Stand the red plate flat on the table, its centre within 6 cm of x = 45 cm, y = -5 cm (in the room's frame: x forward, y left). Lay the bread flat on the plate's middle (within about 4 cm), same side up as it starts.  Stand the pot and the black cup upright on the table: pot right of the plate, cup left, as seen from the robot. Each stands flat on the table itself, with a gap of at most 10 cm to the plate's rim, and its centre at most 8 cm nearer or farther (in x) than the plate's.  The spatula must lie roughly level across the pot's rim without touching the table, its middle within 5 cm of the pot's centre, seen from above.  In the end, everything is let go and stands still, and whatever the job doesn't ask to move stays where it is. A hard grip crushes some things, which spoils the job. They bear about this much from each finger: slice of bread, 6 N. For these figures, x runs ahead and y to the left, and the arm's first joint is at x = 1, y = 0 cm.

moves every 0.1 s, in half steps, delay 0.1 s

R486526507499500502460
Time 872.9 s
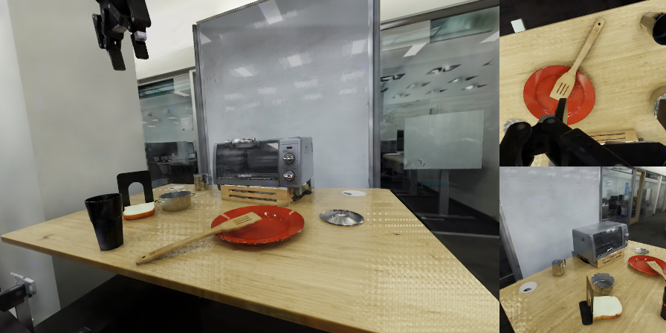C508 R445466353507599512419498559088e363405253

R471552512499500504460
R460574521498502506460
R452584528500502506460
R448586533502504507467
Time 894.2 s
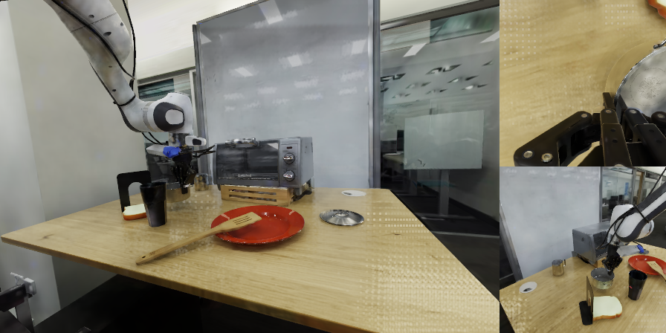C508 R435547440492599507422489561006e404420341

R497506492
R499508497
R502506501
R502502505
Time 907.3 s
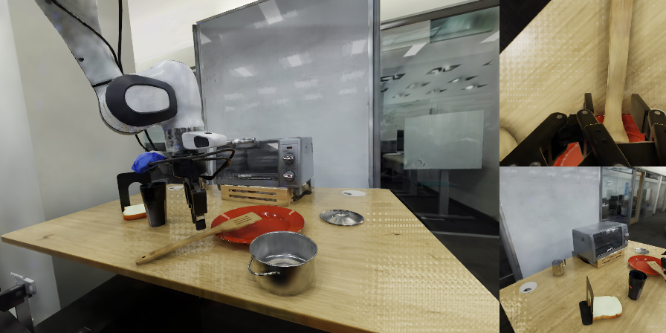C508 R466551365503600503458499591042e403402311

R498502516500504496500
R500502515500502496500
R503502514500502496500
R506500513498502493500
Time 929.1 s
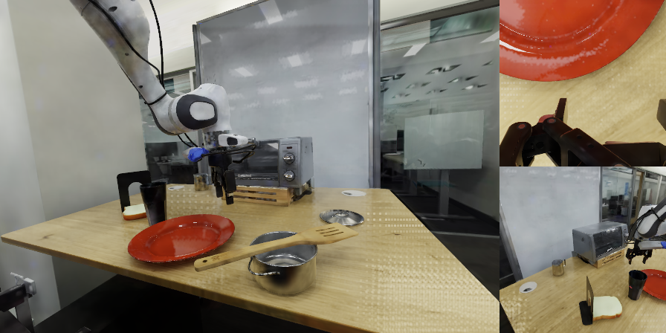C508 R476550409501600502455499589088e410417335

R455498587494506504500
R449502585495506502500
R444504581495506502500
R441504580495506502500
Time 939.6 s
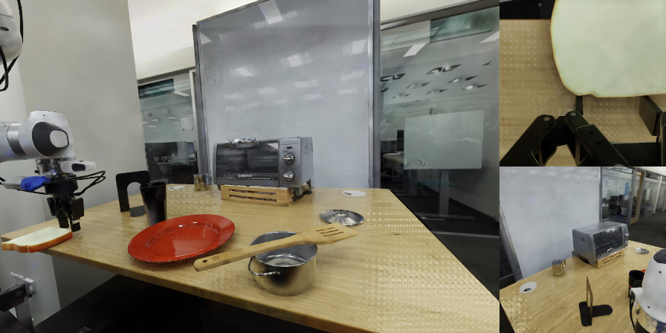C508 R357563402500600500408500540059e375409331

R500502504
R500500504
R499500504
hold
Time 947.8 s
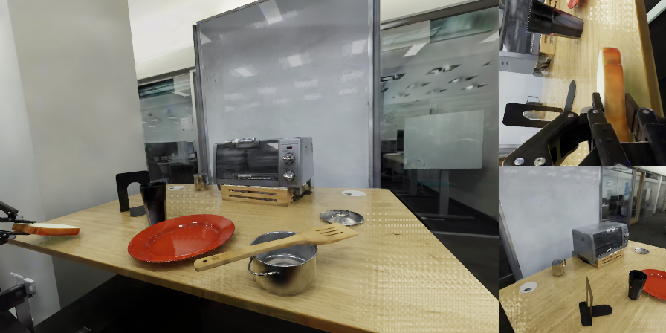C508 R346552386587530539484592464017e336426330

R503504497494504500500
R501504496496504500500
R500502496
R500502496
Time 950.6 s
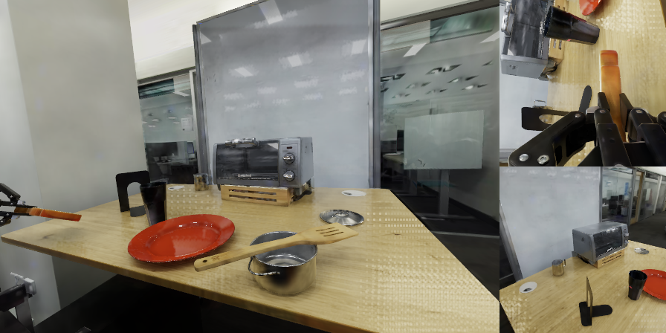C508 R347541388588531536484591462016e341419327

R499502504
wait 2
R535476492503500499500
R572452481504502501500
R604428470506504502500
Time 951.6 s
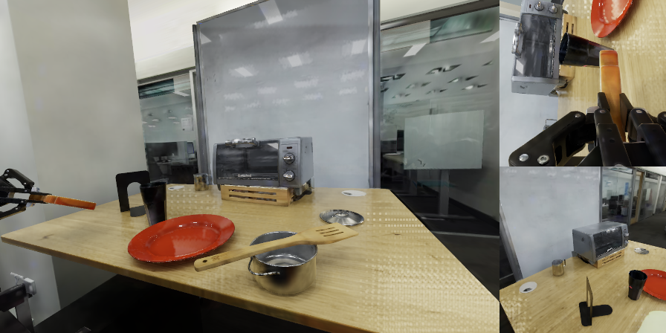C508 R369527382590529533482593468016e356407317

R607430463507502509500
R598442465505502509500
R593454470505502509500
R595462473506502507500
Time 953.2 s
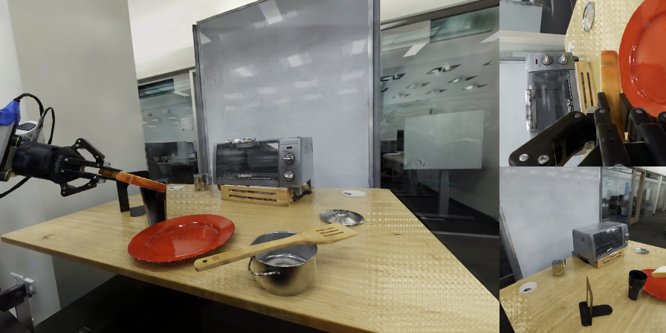C508 R427519368589534530472594480016e388395287

R591520488507506505500
R586534495507506505500
R582548500507506505500
R578560503506508502500
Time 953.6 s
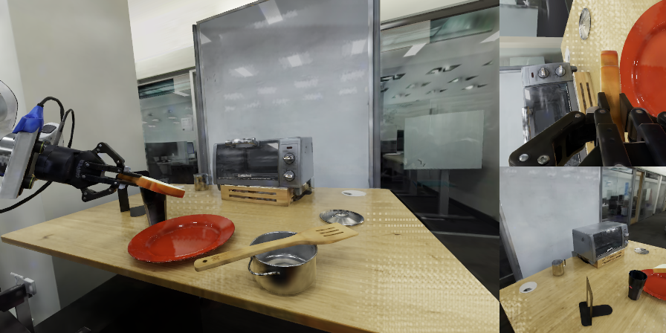C508 R438523366588536530468593484016e390396288

R574572508504508501500
R571578515504508500500
R568578523503508499500
R556564527501506498500
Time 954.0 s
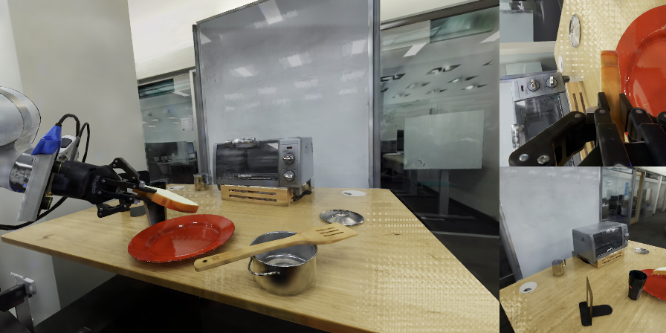C508 R446534363588537528465593488016e388397303

R549558528
R541552527501504496500
R538546524
R536540523
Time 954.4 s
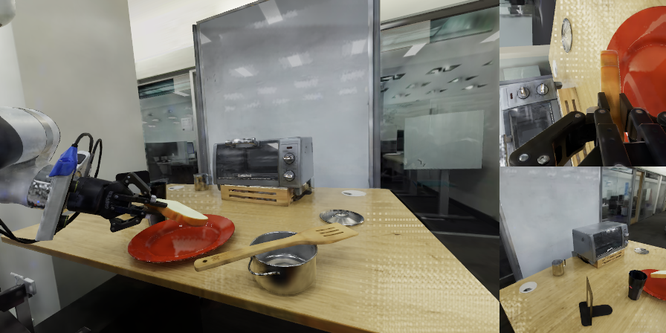C508 R450541364589537527465593488016e386401316

R532530523
R527526524
R523522524
R519522523
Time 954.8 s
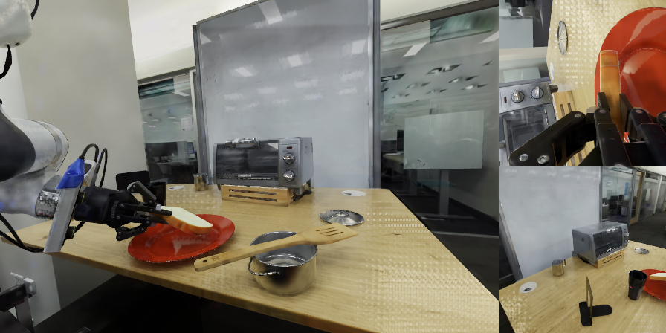C508 R451545364589537527465593488016e386404323

R517522522
R515522521
R515518523
R515512523
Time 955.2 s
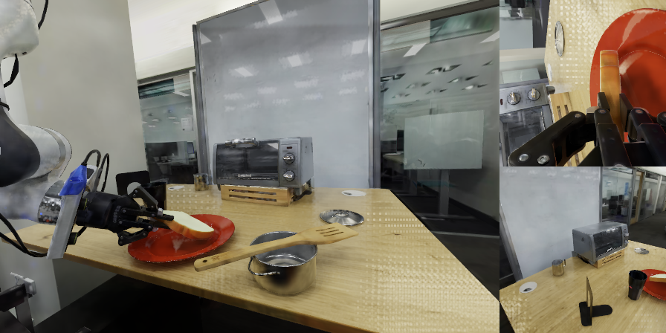C508 R451547364589537527465593488016e385406326

R515506523
R515502523
R513500522
R512500520
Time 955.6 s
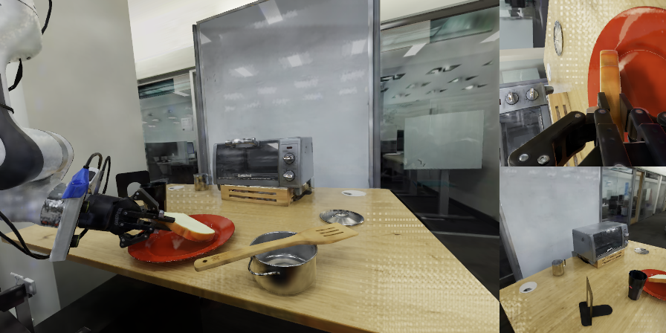C508 R452548365589536527465593489016e385407329

R508502512
R504502506
hold
hold
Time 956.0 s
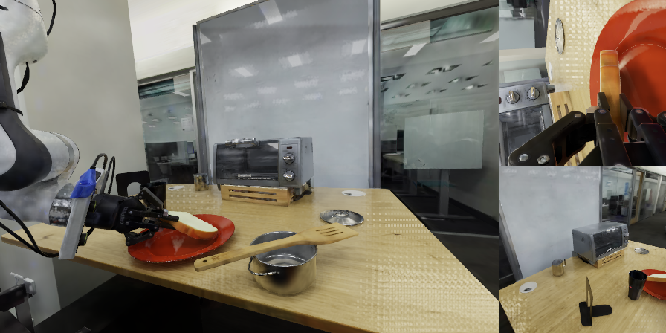C508 R453549367589536527466593489016e385408330

hold
R501496498
R501496498
R501496498
R501496498
R501496498
R501496498
R501496498
R492502510499500508530
R486510520498500516530
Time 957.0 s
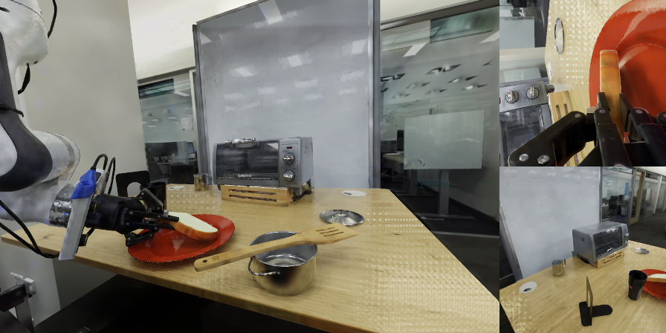C508 R453549367589536527466593489019e385408330

R475516525494500526527
R470516527492500531517
R460504514489500534508
R452494502489500534500
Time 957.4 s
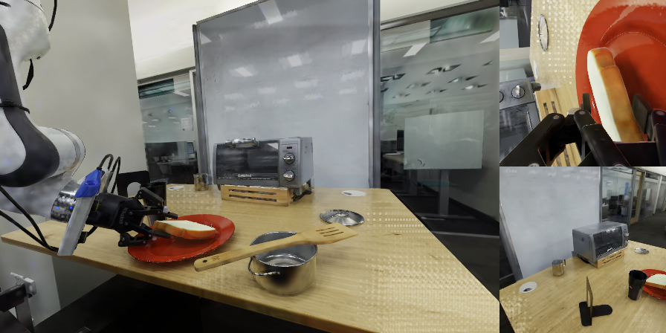C508 R449552370584547526454588487046e386406326

R442472490489500532500
R435456481489500528500
R443416475489502534540
R456382476486502542540
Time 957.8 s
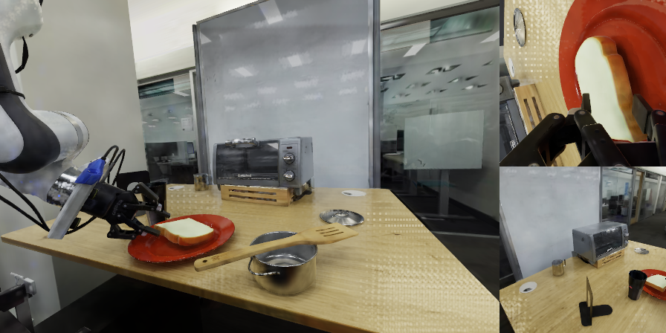C508 R442547370576562522441579481054e390400308

R469356479488500547539
R477342482491498550530
R474380483493494538520
R471426486497488525511
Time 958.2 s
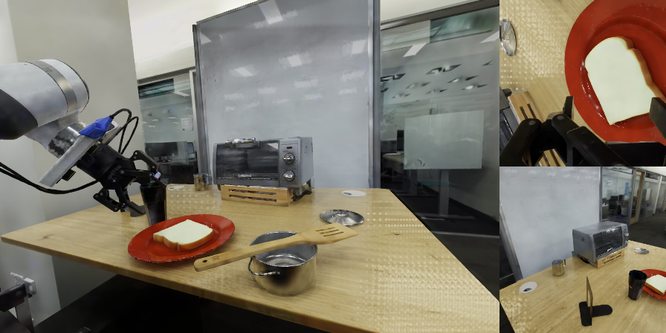C508 R442528369564575516427566480087e391396282

R467472487499490514500
R468500488497494512500
R475512492496496509500
R482510497496498509500
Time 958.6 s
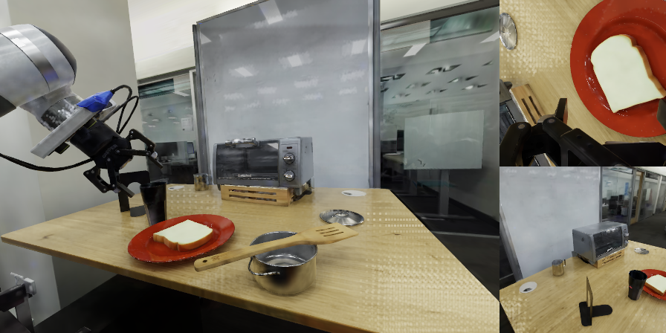C508 R440525368562577518427564478088e391397270

R483508500499498508500
R487506499500500506500
R492504499
R494502500
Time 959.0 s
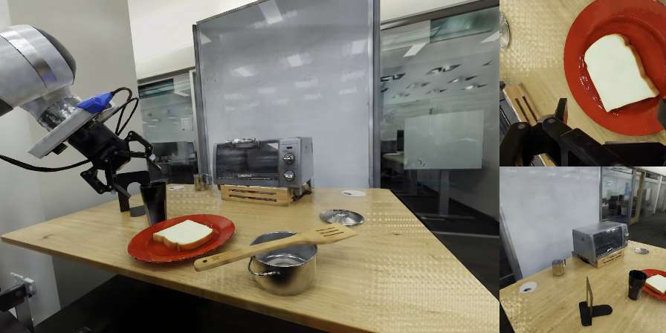C508 R439526367559579518425562477088e391397269

R496500500
hold
hold
hold
hold
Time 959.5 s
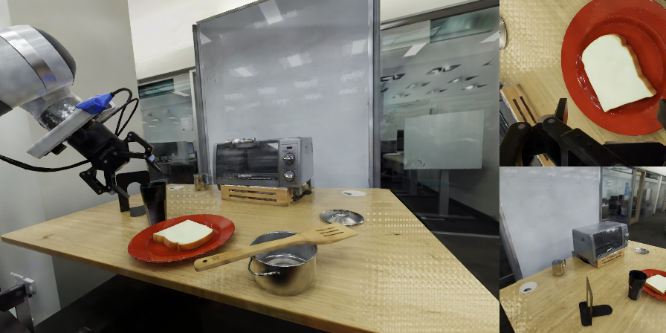C508 R438526367559579518424561477088e391397269

hold
hold
hold
hold
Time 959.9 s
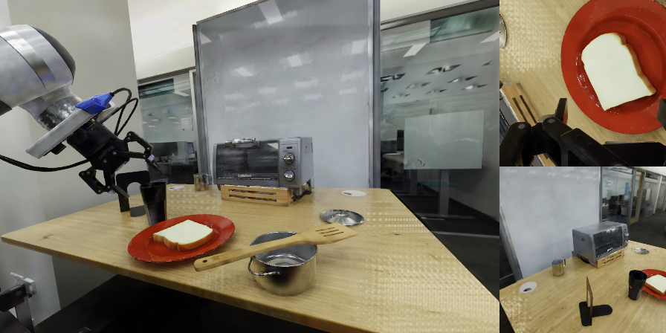C508 R438526368559579518424561477088e391398269

hold
hold
hold
hold
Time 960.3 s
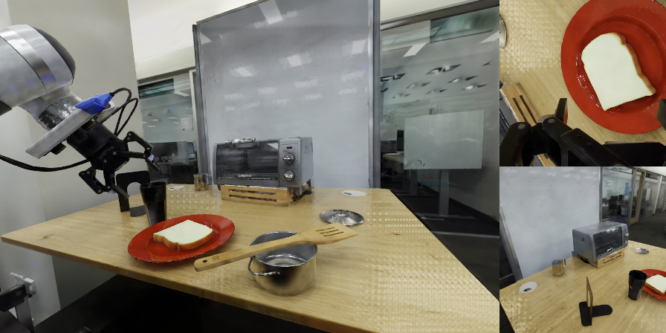C508 R438526368559579518424561477088e391398269

hold
hold
hold
hold
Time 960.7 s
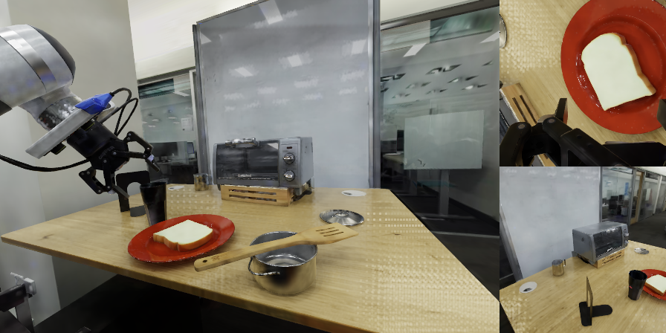C508 R438526368559579518424561477088e391398269

done
